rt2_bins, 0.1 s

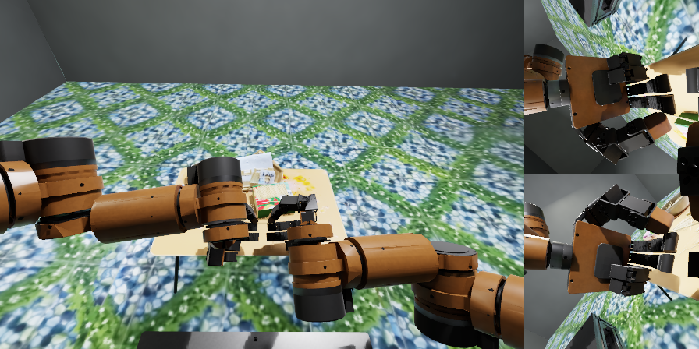R 552 -35 94, 31 93 -19, 6 18 98, 7, tips -97 -84 139, -79 -90 137, -52 -101 133, -37 -90 43, -19 -109 34. L 552 5 93, 35 -92 -19, -6 18 -98, 7, tips -96 83 139, -79 90 136, -53 102 132, -37 90 42, -18 109 34. Base. Camera 94 -3 679, 76 -1 -65, 0 -100 2

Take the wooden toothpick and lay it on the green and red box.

0 128 128 128 128 128 128 244 128 128 128 128 128 128 128 128 128 128 128 128 128 128 128 128 128 128 128 128 128 226 129 127 129 126 132 132 124 135 133 128 128 128 128 128 128 128 128 128
